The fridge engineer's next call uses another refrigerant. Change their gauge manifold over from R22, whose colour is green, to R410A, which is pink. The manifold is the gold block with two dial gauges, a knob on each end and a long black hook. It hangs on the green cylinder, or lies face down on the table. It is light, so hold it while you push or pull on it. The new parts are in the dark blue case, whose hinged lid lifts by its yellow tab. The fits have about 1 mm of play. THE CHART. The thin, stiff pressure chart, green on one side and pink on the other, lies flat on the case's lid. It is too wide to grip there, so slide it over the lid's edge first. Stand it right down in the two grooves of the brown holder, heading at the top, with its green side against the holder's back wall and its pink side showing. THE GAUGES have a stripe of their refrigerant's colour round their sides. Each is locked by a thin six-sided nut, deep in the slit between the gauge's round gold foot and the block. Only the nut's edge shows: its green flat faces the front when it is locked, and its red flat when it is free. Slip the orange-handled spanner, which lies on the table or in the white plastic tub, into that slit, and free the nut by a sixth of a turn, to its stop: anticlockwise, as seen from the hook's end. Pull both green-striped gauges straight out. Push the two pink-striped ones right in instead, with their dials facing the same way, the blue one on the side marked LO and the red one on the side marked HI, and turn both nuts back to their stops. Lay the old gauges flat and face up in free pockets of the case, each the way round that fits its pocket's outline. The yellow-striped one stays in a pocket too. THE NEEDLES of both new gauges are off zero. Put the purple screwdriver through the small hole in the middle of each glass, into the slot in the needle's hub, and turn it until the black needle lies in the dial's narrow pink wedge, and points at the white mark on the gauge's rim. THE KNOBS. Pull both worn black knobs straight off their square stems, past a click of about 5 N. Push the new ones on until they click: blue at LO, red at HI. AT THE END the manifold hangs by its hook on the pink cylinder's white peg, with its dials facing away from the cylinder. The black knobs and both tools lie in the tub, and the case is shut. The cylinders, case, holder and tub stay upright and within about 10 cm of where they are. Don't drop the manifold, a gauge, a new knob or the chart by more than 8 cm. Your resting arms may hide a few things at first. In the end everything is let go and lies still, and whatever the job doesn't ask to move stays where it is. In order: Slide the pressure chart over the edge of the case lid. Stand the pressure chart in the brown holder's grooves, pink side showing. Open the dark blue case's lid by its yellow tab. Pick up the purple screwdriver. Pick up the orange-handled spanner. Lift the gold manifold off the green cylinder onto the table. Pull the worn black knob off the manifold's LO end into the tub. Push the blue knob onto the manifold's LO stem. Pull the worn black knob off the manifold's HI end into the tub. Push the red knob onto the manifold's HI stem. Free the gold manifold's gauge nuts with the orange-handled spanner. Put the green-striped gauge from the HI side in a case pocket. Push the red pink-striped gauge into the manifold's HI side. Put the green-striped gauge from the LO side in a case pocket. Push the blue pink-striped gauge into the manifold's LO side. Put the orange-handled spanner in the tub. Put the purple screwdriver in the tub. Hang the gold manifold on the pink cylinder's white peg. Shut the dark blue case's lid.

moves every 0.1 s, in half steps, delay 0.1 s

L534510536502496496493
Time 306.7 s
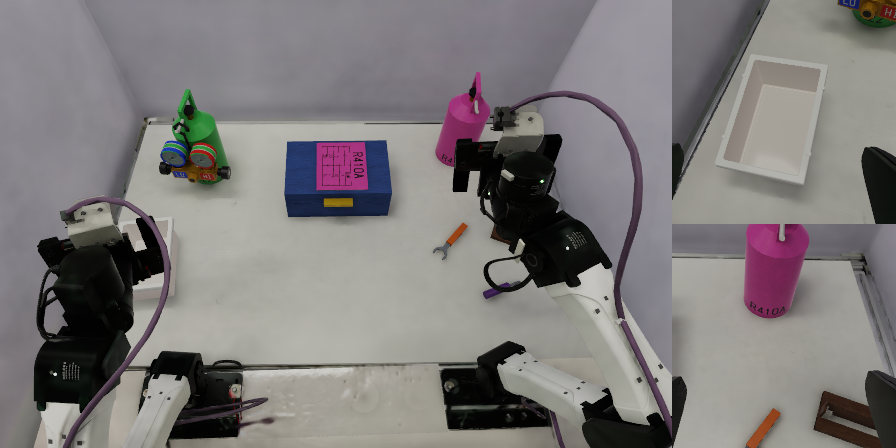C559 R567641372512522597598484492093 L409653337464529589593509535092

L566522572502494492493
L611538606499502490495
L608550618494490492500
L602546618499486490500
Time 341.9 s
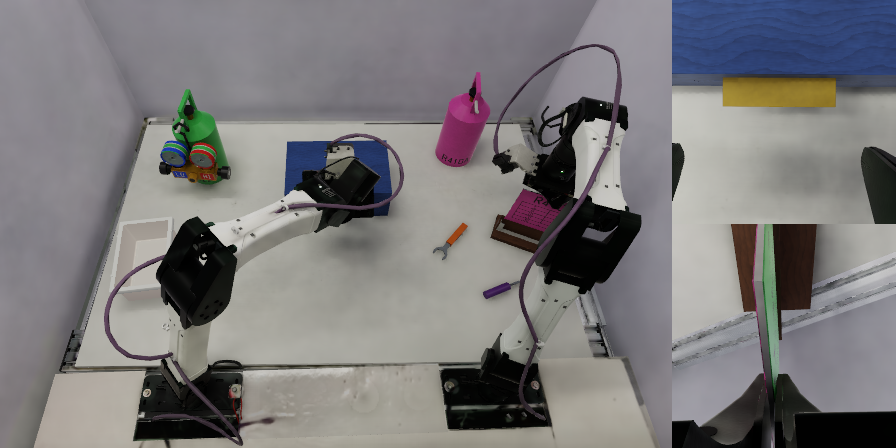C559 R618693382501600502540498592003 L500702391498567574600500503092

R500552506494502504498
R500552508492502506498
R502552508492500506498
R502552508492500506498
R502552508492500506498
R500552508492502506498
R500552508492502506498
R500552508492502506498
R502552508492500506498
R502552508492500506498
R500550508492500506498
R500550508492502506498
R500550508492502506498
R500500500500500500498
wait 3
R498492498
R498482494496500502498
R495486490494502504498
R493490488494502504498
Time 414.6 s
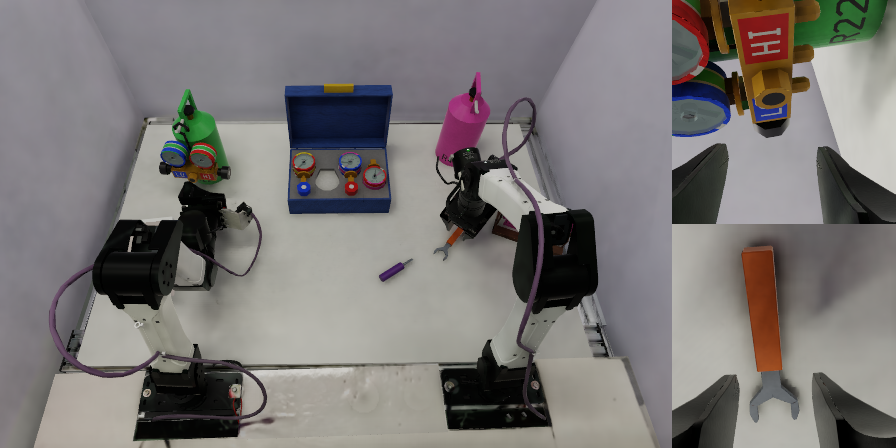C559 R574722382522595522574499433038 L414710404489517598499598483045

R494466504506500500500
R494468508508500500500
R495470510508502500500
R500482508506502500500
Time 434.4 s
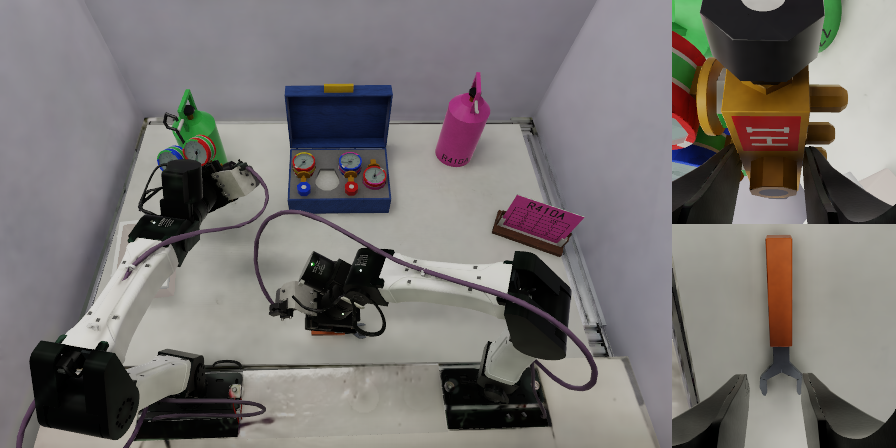C559 R499715322468595499497500600027 L431678386504554584544574450030

L561604373386462466490
L557606369385456478490
L559596369388452488490
L559584369392450496490
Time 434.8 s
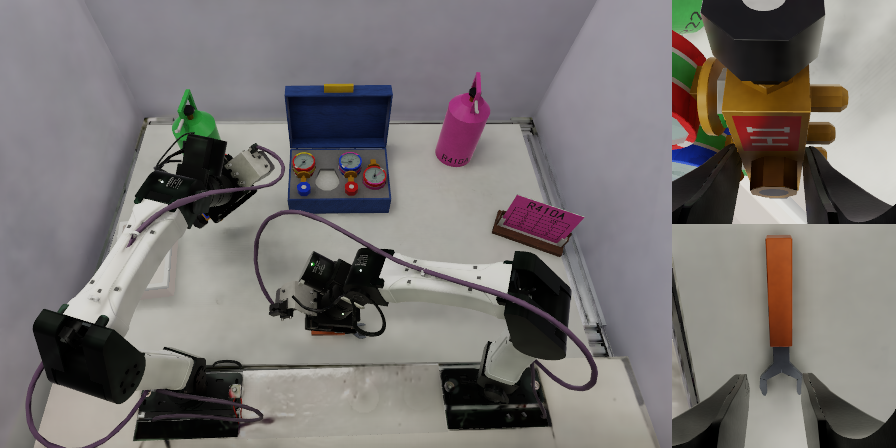C559 R499715322468595499497500600027 L443681377510581558563541434030

L557586371396446502490
L555590371397444509490
L553608373401442517490
L553618375405442525490
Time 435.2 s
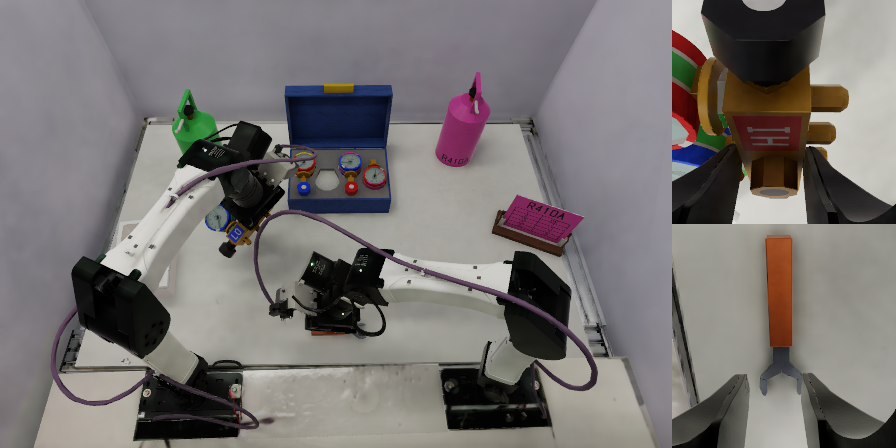C559 R499715322468595499497500600027 L456689369507595530576514437030

L526594391423454526490
L501560408441466525490
L476526425457476522490
L465510434463484520490
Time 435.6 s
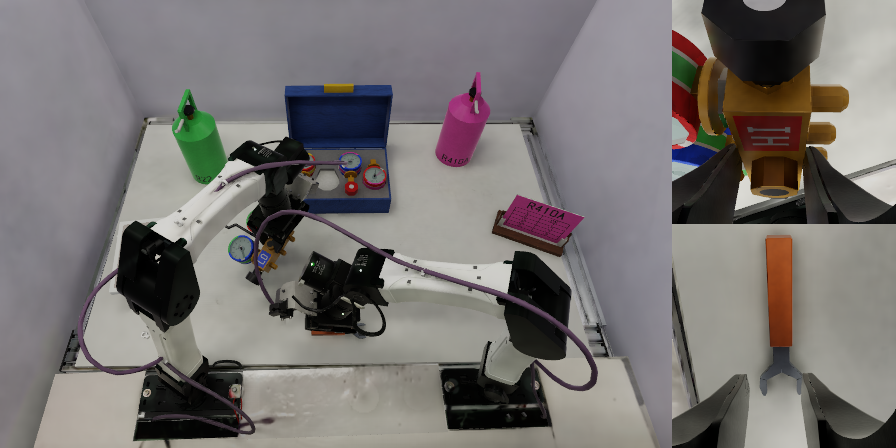C559 R499715322468595499497500600027 L466701363503600509585502447030

L463512434463488520490
L462514432463490520490
L461514436465492520490
L465514442467496520490
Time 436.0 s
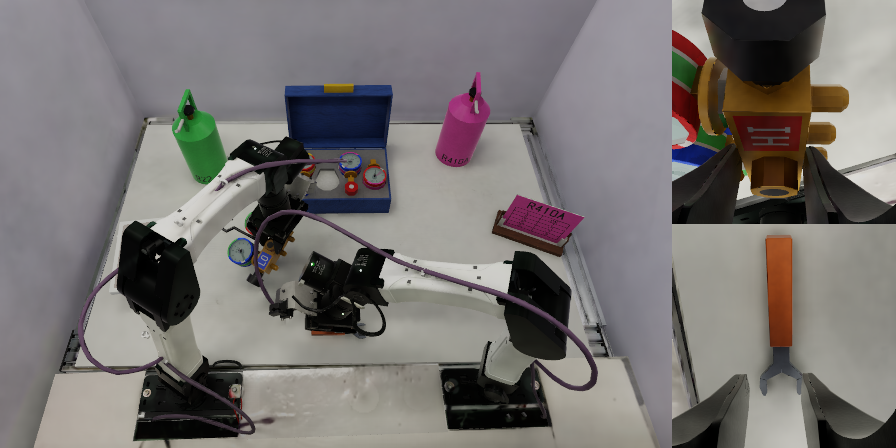C559 R499715322468595499497500600027 L466701361501600507587502451030

L467510448471498516490
L472502454477500513490
L476496461483500509490
L482494467486500507490
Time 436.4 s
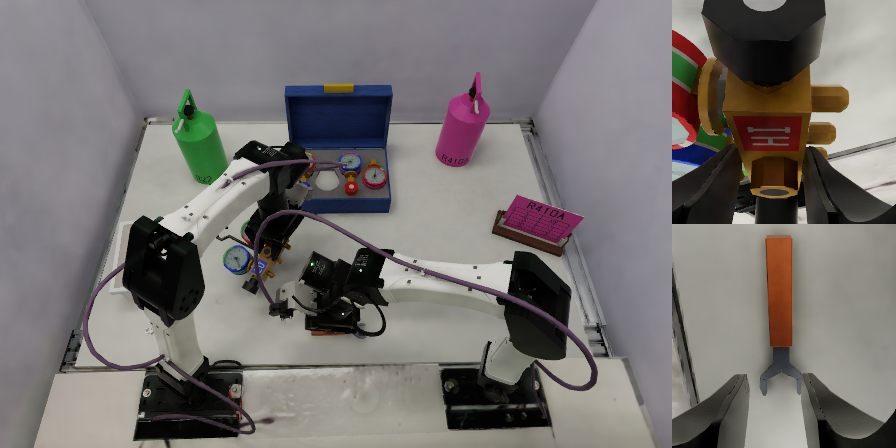C559 R499715322468595499497500600027 L464703358497600498588502453030

L485496473490502505490
L491496481494500504490
L495498490
L498496496
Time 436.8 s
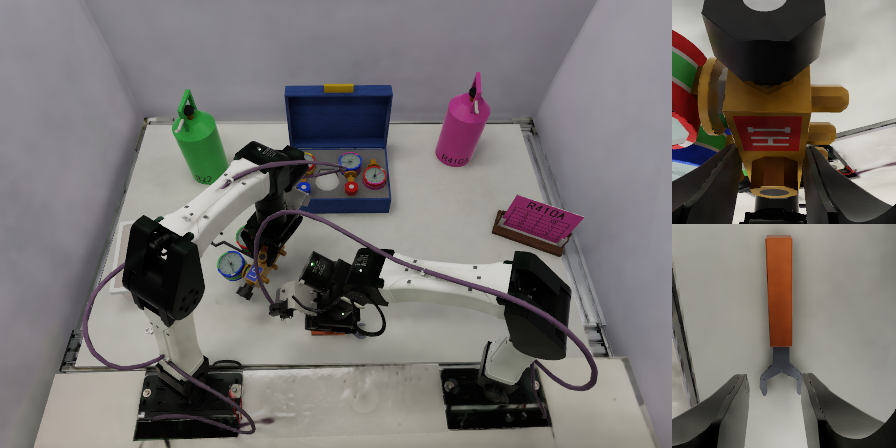C559 R499715322468595499497500600027 L462703355493600493588503453030

L500496500
L502496502
L502496502
L502496502
L502496502
L502496502
L502496502
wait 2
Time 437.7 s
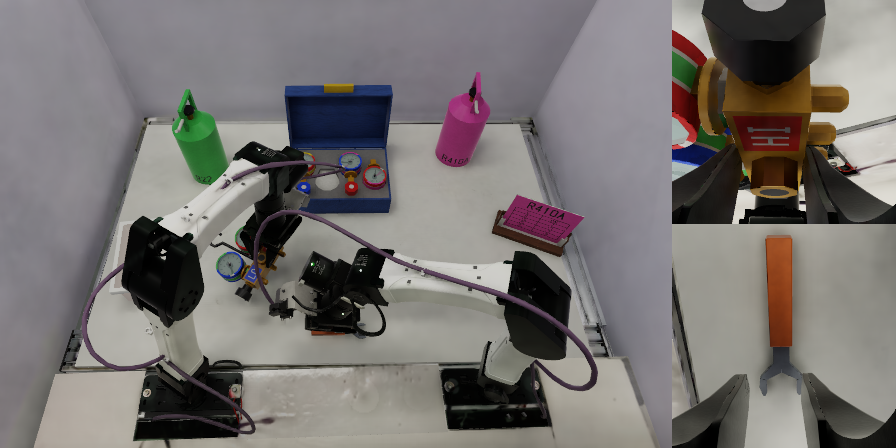C559 R499715322468595499497500600027 L462702354493600493588503453030

L516526495492496504490
L529552488484490507490
L537570482477488509490
L533582488479492509490
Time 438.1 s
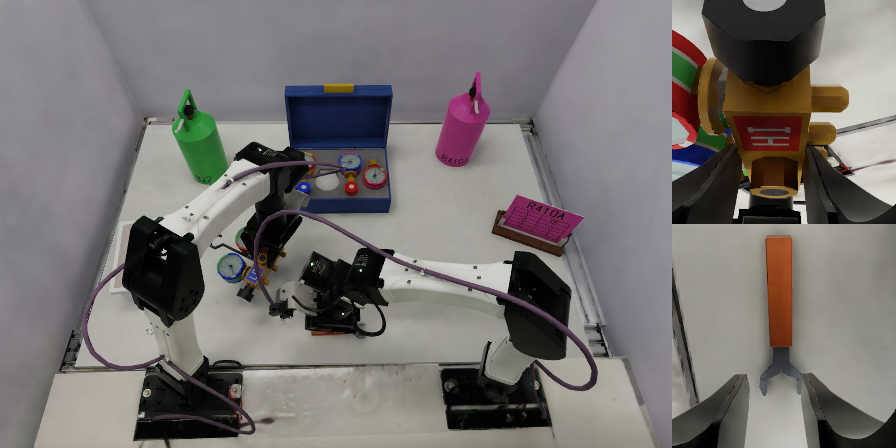C559 R499715322468595499497500600027 L463704354493599491589502455030

L526582495486496505490
L516574501494498502490
L512570507
L510572505
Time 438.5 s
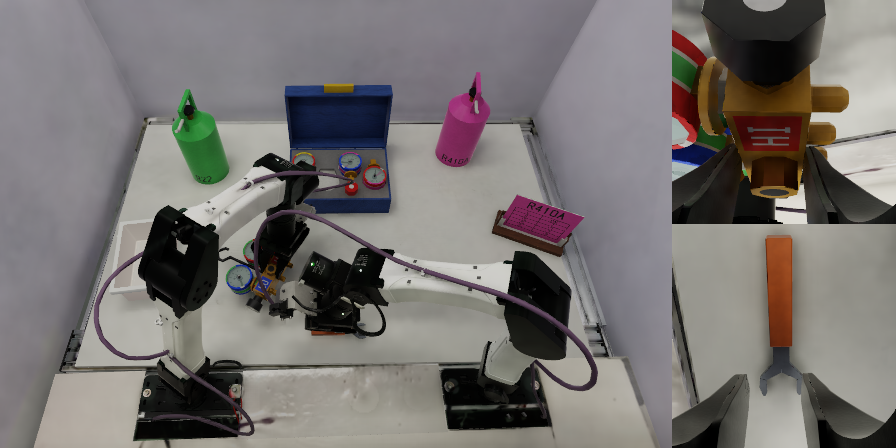C559 R499715322468595499497500600027 L465713352491598485590502457030

L510574505
L508572500496502504490
L506568498494502504490
L504550496494502504490
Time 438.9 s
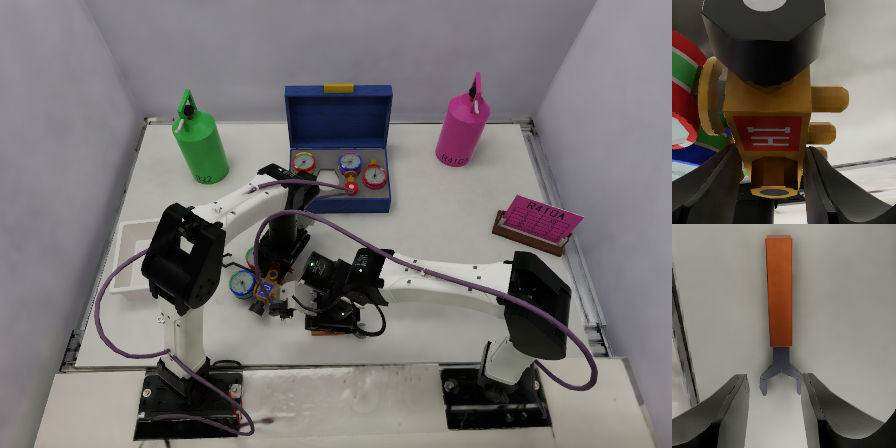C559 R499715322468595499497500600027 L465720352490598484591502458030

L502536494494502504490
L502526494494502504490
L502524494494502504490
L500522494494502504490
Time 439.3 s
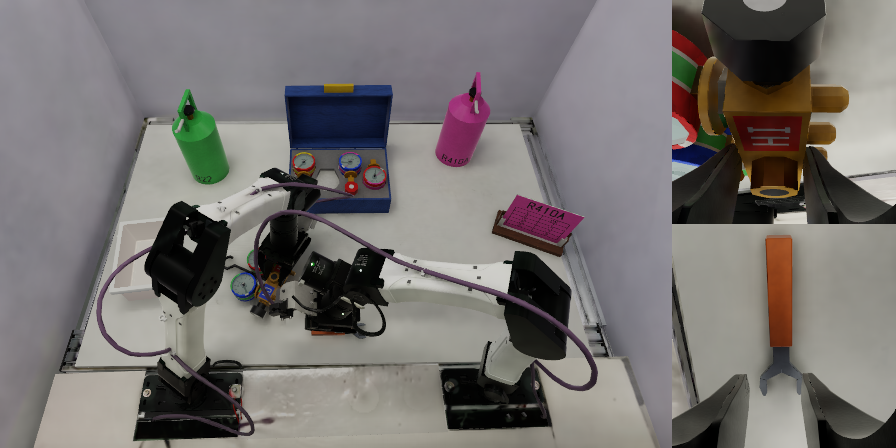C559 R499715322468595499497500600027 L466723352490598484591502458030

L500522494494502504490
L499522490492502506518
L497518488492502506518
L497494490492500506517
L496470492492500506500
L498452496492500504500
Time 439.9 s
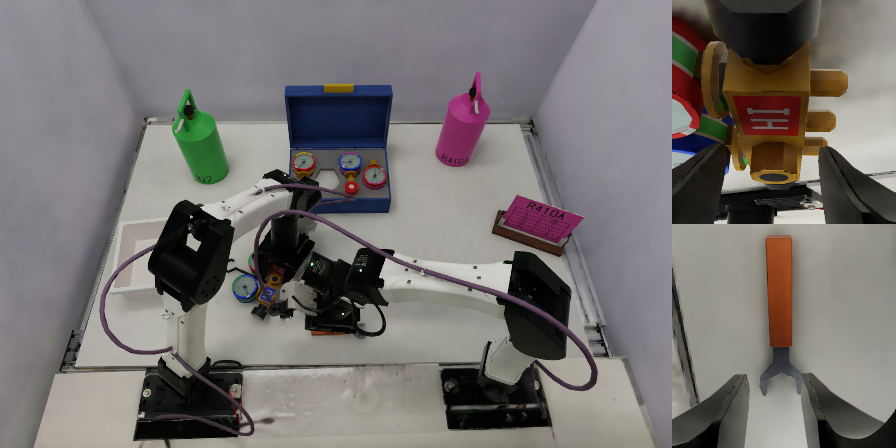C559 R499715322468595499497500600027 L465724351489598482590503457047

L504442502494500504500
L507434512498500500500
L513428519500500500500
L509450515
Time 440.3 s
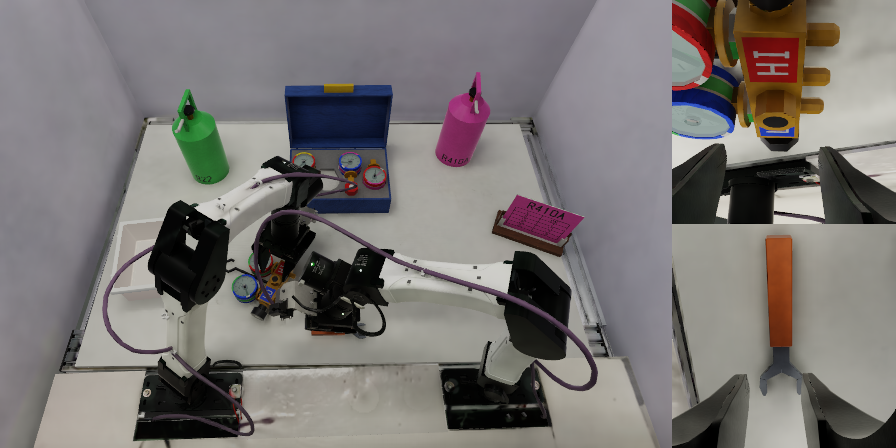C559 R499715322468595499497500600027 L467715353489598482590503457047

L504474504
L494500492492500504500
L496506494492500504500
L498508498
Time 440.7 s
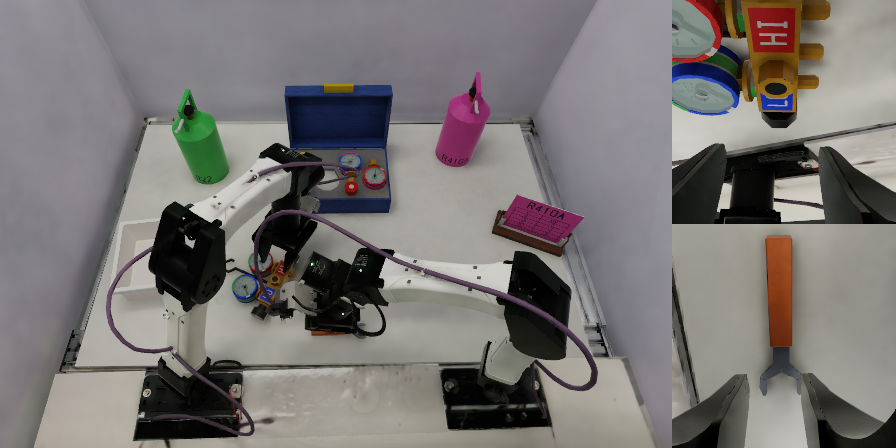C559 R499715322468595499497500600027 L467709355489598483590502457047

L500508500
L502508502
L502504502
hold
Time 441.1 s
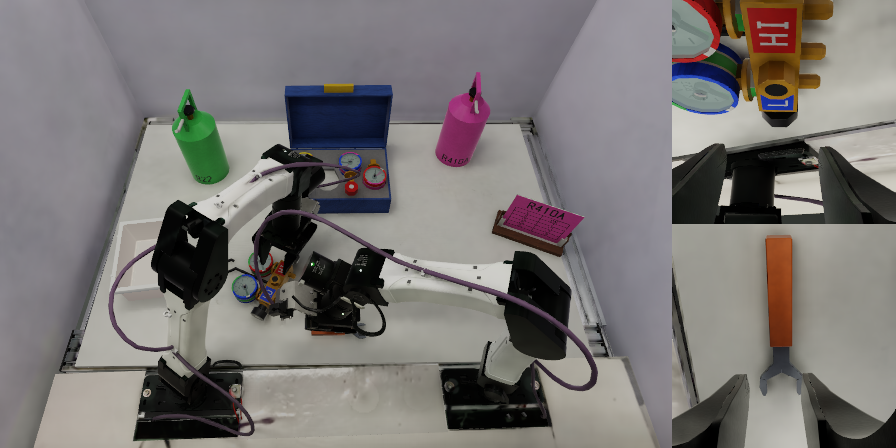C559 R499715322468595499497500600027 L467710354488597481590503457047

L502496502
L502496502
hold
hold
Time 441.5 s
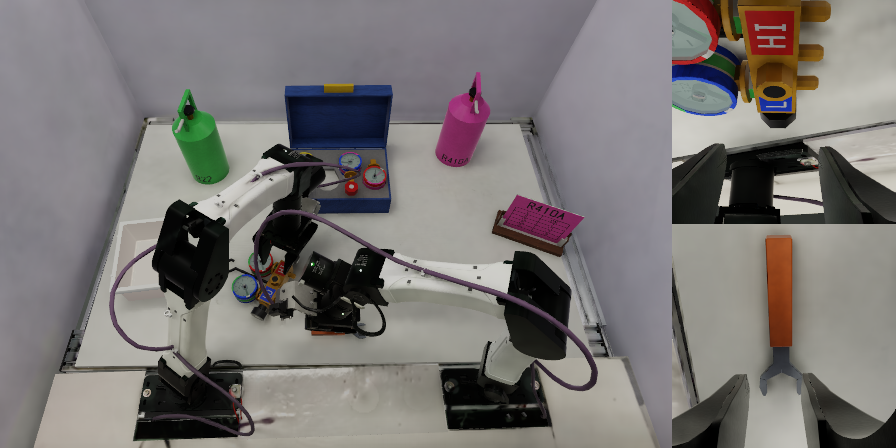C559 R499715322468595499497500600027 L467710355488597481590502457047

hold
hold
R475494519509510524515 L459474514516488499500
R448486537516520547515 L418448528532478496500
R439484549521526563511 L382422536544466492500
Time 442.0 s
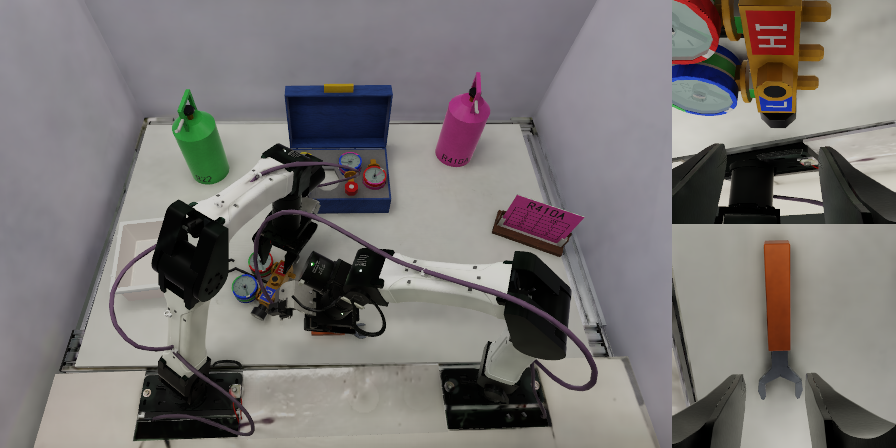C559 R498716323465594501498499600036 L466710355489598481591502459047

R437470555522530571500 L365402545555462491500
R433460560522532577500 L369402547556462493500
R431456562522532581500 L373416545552466495500
R431456562520532581500 L374428543548466497500
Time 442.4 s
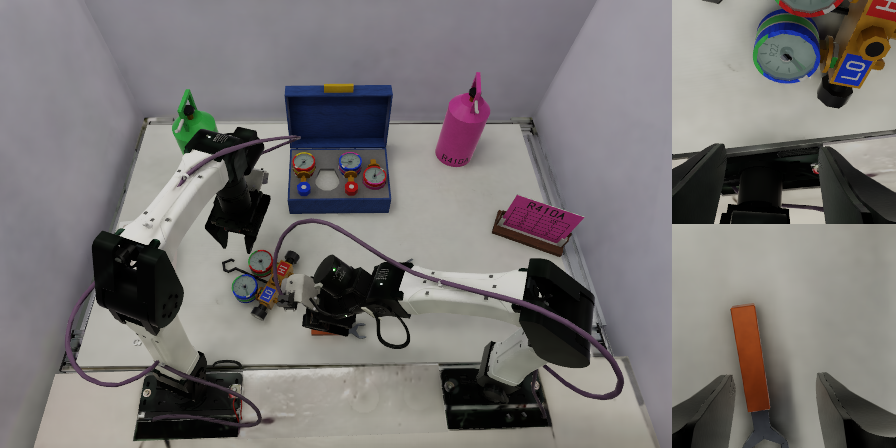C559 R492717328443581513510491599042 L446693359498600503598503482047

R431452562520530583500 L373428545548468497500
R430444564519530587500 L371422547552466497500
R430436564519528589500 L373414551554466497500
R434438565519526591500 L413432545544478500500
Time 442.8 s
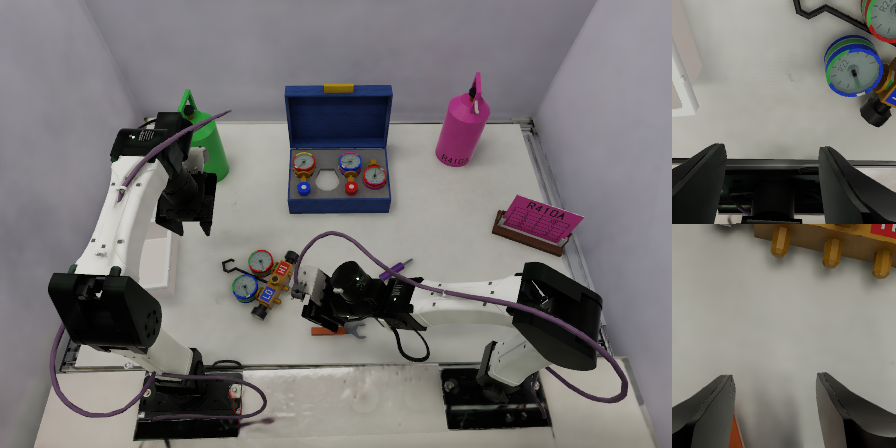C559 R485717333423558526524490596042 L426683363498598521600502504047

R439442563517524589500 L454456536530492502500
R447452559515522585500 L491480528518504503500
R451454555516520581500 L501490526514506503500
R466444542514516567500 L499490526514504503500
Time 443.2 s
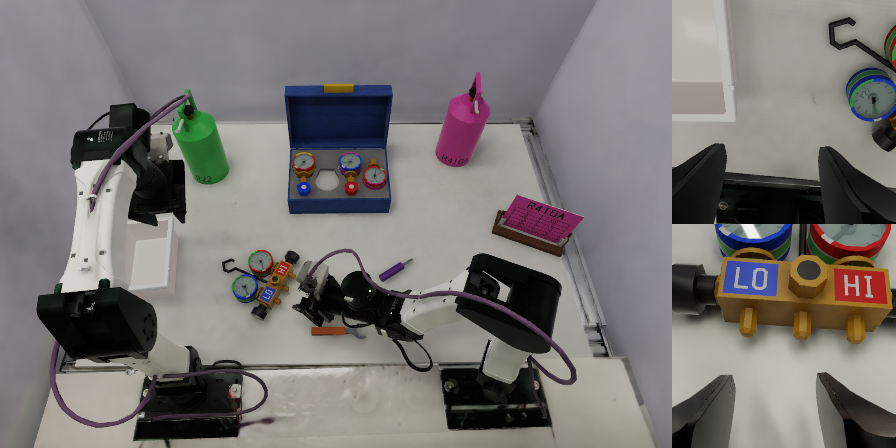C559 R477720340412532536536494593042 L417677364495595531599500514047

R482434529511510551500 L499490524514504503500
R495424520510508539500 L499490524514504503500
R499432516508506528500 L499490522514502503500
R505454512505506520500 L501492518510502503500
